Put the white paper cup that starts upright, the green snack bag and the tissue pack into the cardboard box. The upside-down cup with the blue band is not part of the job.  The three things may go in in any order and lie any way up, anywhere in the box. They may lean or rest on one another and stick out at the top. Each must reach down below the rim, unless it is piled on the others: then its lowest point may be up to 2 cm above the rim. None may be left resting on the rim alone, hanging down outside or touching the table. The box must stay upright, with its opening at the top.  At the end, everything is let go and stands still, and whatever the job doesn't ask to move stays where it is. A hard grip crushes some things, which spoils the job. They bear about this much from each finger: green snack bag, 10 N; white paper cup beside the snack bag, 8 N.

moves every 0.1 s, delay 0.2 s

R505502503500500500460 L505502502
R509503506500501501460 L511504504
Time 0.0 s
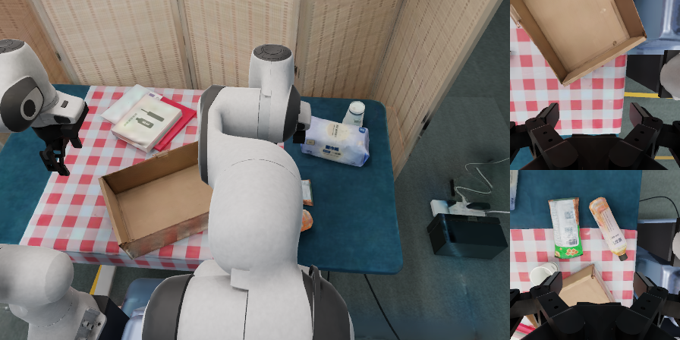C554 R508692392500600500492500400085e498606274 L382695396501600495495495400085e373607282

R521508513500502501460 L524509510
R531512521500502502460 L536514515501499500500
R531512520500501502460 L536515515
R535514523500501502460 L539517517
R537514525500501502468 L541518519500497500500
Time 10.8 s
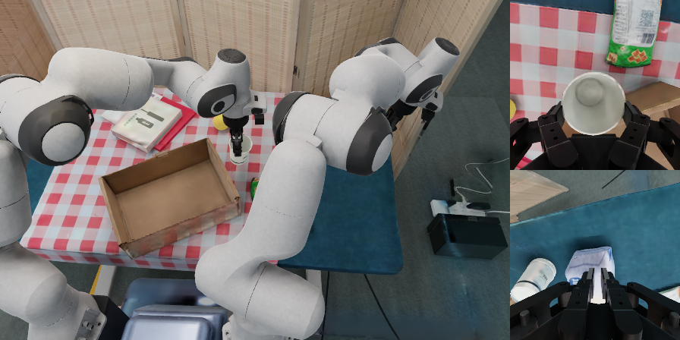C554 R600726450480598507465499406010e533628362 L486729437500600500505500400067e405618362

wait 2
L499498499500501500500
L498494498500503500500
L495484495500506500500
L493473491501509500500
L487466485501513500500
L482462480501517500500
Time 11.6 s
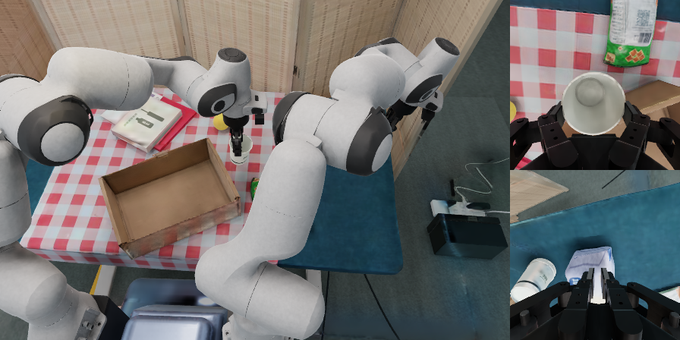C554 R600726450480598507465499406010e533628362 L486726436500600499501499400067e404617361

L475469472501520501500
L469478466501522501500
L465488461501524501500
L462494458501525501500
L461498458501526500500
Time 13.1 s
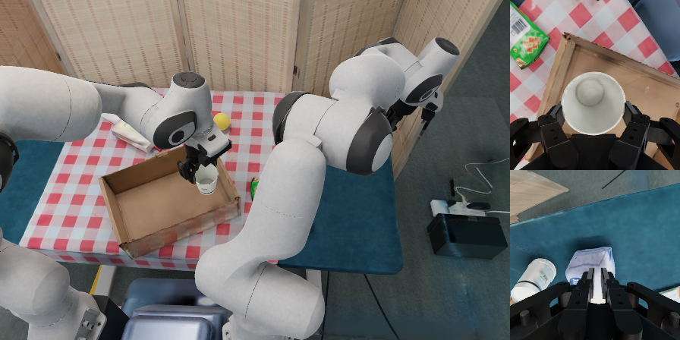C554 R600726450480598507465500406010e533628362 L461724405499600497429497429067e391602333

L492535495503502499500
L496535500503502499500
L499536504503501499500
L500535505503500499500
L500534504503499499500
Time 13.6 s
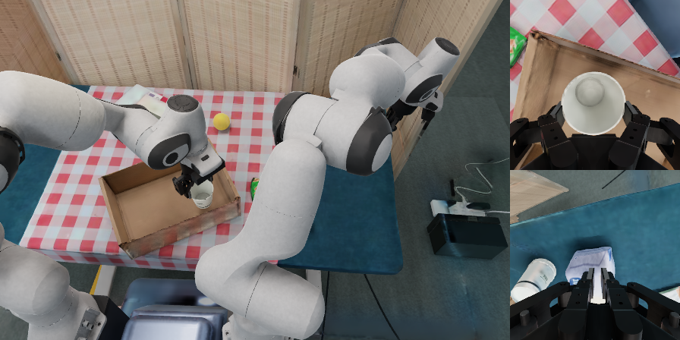C554 R600726450480598507465500406010e533628362 L458736401499600497426498432067e392603337

L500529504503499499500
L500523504503499499500
L500515504503499499500
L500510504503498499500
L501505504503498499500
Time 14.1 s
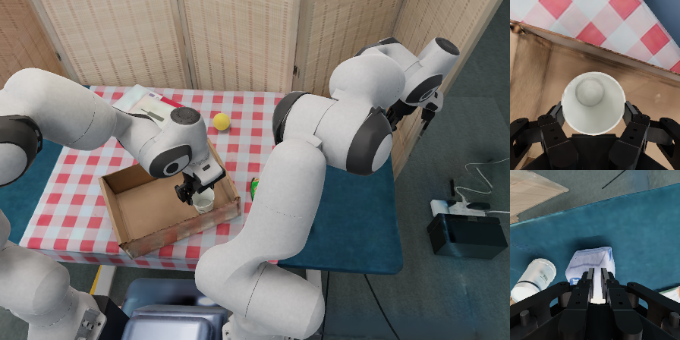C554 R600726450480598507465500406010e533628362 L458746401499600497426497433067e394605343

L501503504504499499500
L501503504504499499515
L501502504504499499515
L500501502502499499512
L499500500
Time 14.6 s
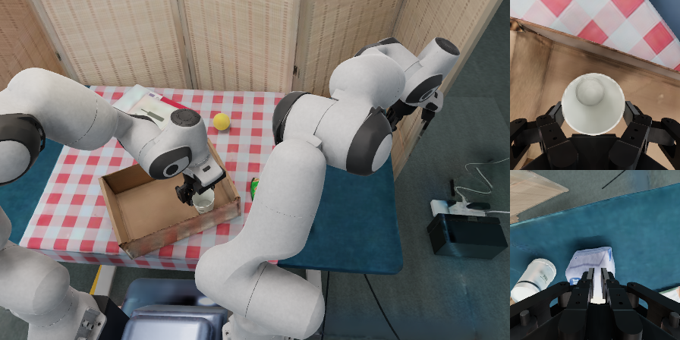C554 R600726450480598507465500406010e533628362 L458746402499600498426498433074e395605344

L499491499
L500482499
L500466499
L500451498
L499442496
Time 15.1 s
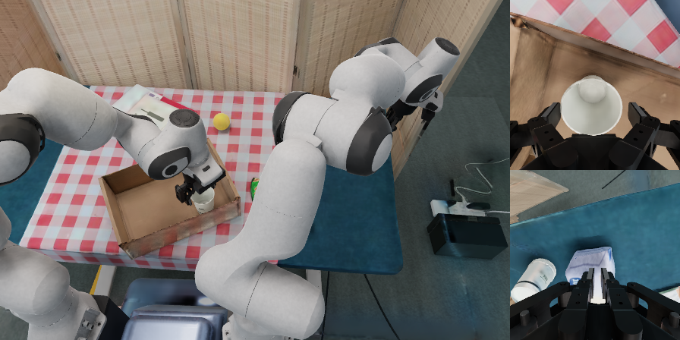C554 R600726450480598507465500406010e533628362 L458745403500600500427500432081e394605343

L498437495
L498447494
L498458493
L498474492
L499485492498502501500
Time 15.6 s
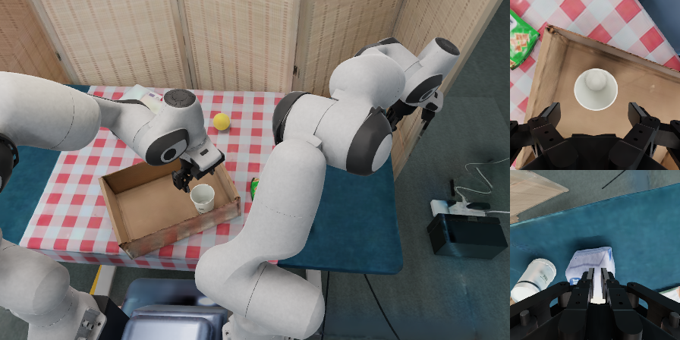C554 R600726450480598507465500406010e533628362 L458729404501600502428502430081e391601332

L500492492497502500500
L501494492497502500500
L501495492497502500500
L500495492497502500500
L500494494
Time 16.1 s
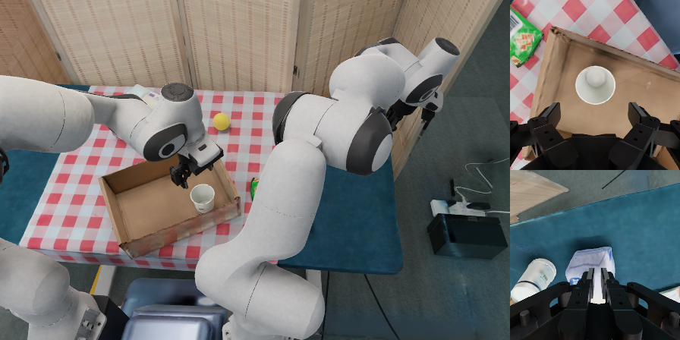C554 R600726450480598507465500406010e533628362 L458725404500600502428502430081e389600328

L500494497
L500495499
L500498501
hold
hold
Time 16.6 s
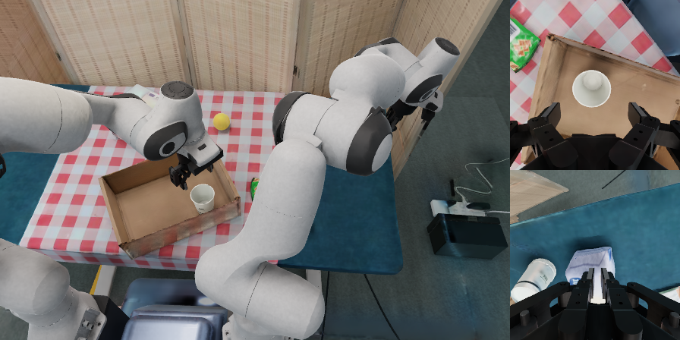C554 R600726450480598507465500406010e533628362 L458723402500600500427500432081e389600327

L499502501
L500502501
hold
hold
hold
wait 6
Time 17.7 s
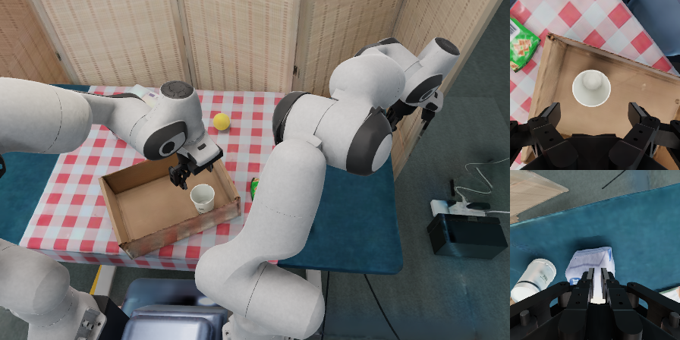C554 R600726450481598507465499406010e533628362 L458723402500600500427500432081e389600327

hold
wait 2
L505499505501499499460
L509499509501499499460
R500501501 L520498519501496497460
L529498527502494495460
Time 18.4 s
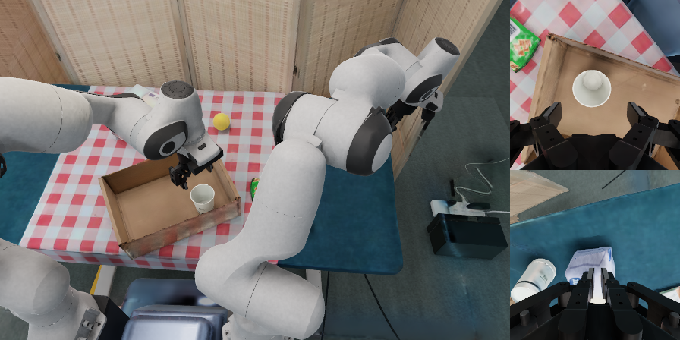C554 R600726450481598507465499406010e533628362 L458723402501600500427500432074e389600328

R500502501 L528499526502494495460
R501502501500499500500 L531500529502493495460
R501502502 L533501531502493495467
R502502502 L537500535503492494477
R502501502 L530501529502493495486
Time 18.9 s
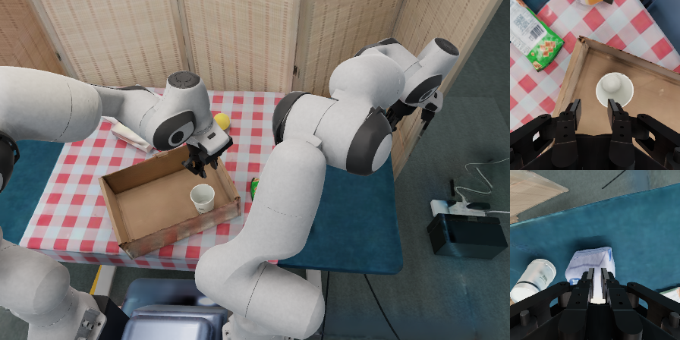C554 R600727450481598507465499406010e533628362 L467722410506600501431505428029e391602334

R502501503501498500500 L532503529502493495495
R502501503 L533503531503493495500
R502501503 L538503535503492494500
R502501503 L531503528503494496500
R502501503 L533505528503494496500
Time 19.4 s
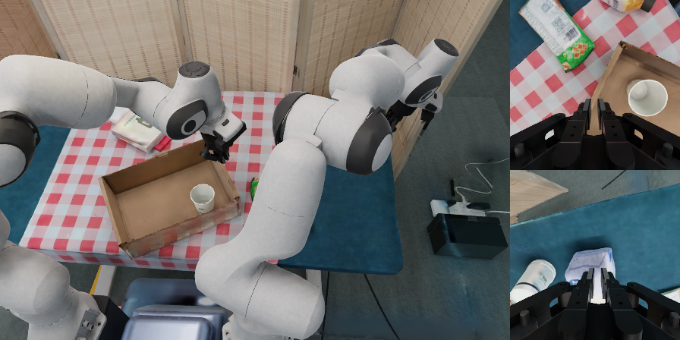C554 R601727450481598506465499406010e534628363 L479721421514599504437512423010e395606345

R502501504501497501500 L535507529503493495500
R502501504501497501500 L540507533504492494500
R502501503 L532507528503494496500
R502501503 L533508530504494496500
R502501502500498501500 L534508532504493496500
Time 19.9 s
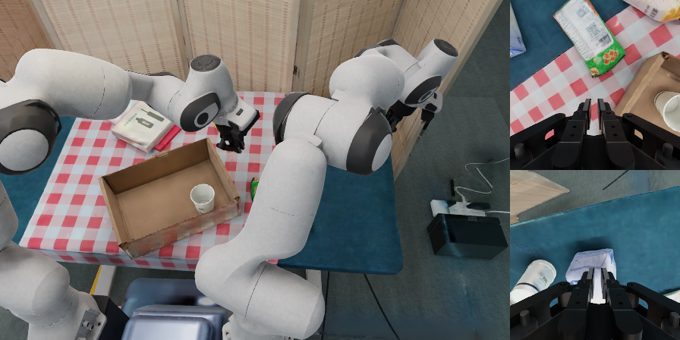C554 R601728450481598506467500406010e534629363 L489721430520598506443517419010e398610353

R501501502 L539508535505492495500
L532507528504494496500
R499500501 L534508530504494496500
R499500501500498502500 L535508532504493495500
R499500501 L539508536505492495500
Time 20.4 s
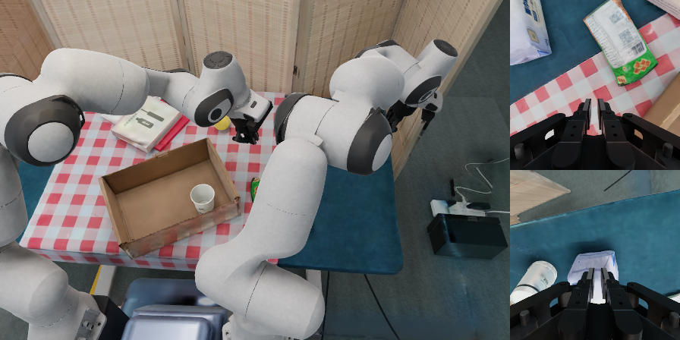C554 R602729451482598506468500405010e534630364 L500723440526596511450522416010e404617361

L533507529505494496500
R500500500 L535508530505494496500
R500501500500499501500 L537508532505494496500
L540508536506493495500
L534507530505494496500
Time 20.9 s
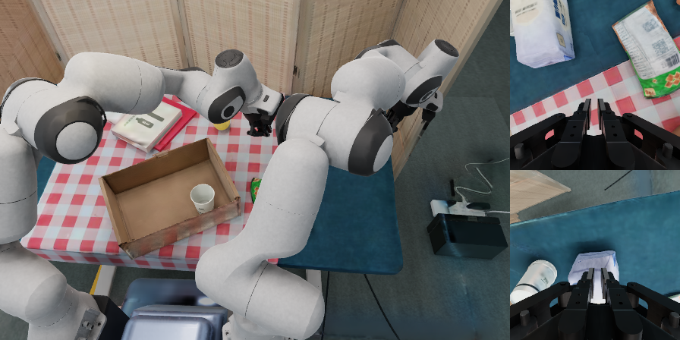C554 R602729451481598506469500405010e535631364 L511725450531594515458528414010e410625367

R500501500500499501500 L535509531506494496500
R500501501 L537509532506494496500
L539508534507494496500
R500501501 L535507529506494496500
R500502501500499500500 L533507527506495497500
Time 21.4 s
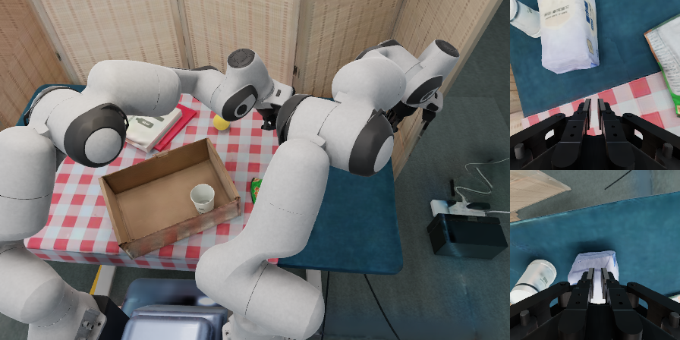C554 R602729451480598506470500405010e536632364 L521727460535591521465533413010e416635372

L530506524505495497500
L527505522505496498500
L524504519505496498500
R500500500 L521504516505497499500
R501500500 L518503513504497500500
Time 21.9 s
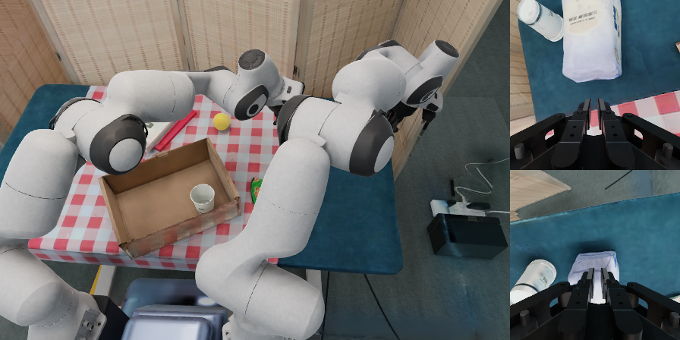C554 R602730452480598506471500404010e536632365 L529729467537589525470537412010e422644375

R501500500 L516502511504497500500
R501501500 L515502509503497500500
L514502508503498501500
L513502507503498501500
L511502505503498501500
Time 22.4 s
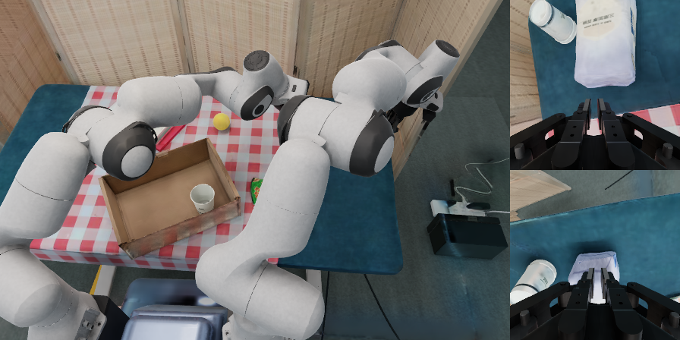C554 R602730452480598506471500404010e536632365 L534730471539587528473540412010e425651376

L508501502502498502500
L506501500502499502500
L505500499502499502500
L505500499502499502500
L504500499502499503500
